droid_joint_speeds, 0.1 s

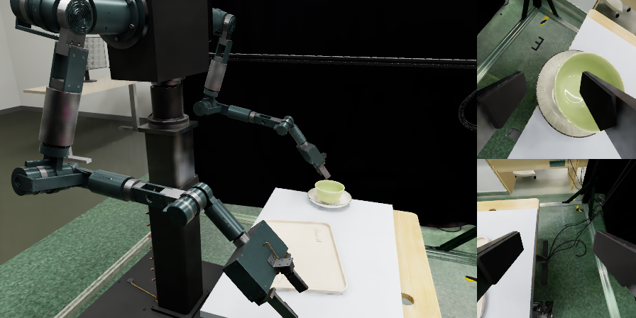R joints -101 77 98 -100 20 46 -8, 586 -408 184, 71 1 -70, 0 -100 -2, 80. L joints -74 -96 92 -97 20 47 -40, 505 483 104, 57 16 -81, 49 -86 17, 58. Torso joints 168. Base. Camera 692 -974 690, -35 87 -34, 93 37 0

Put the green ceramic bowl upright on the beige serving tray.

[0.00, 0.00, 0.00, 0.00, 0.00, 0.00, 0.00, 0.00, -0.05, -0.01, -0.02, 0.19, 0.04, -0.15, -0.04, 0.62, 0.000, 0.000, 0.000, 0.00]
